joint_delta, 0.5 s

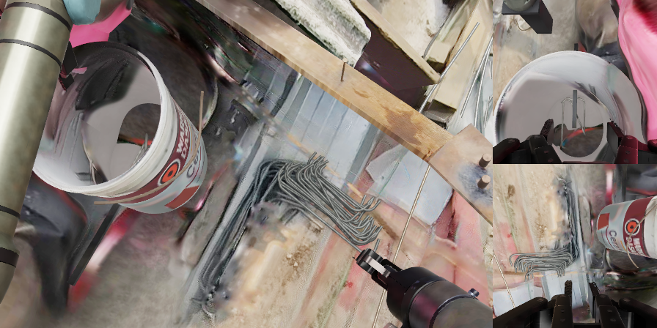R joints 66 -113 117 -100 -56 -18, 430 -93 421, 31 49 -82, -3 86 50, 21. L joints 114 -77 74 -74 -96 23, 434 518 421, -17 -18 -97, -6 98 -17, 63. Camera 189 -23 1242, 32 19 -93, 52 -85 0

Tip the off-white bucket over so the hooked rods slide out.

R522521506482518523499 L530554449532490540499
